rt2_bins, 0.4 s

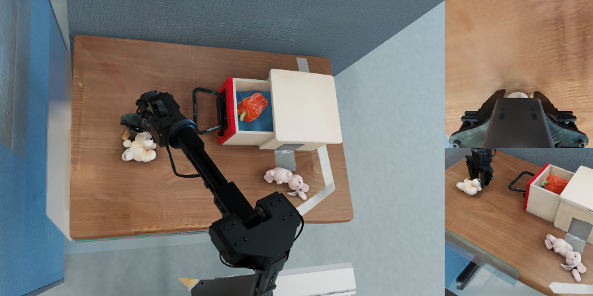R 352 161 23, 1 1 -100, -14 -99 -1, 37. Camera 130 260 766, 25 -31 -92, -1 -95 32

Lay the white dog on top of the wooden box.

0 128 129 129 130 128 129 255
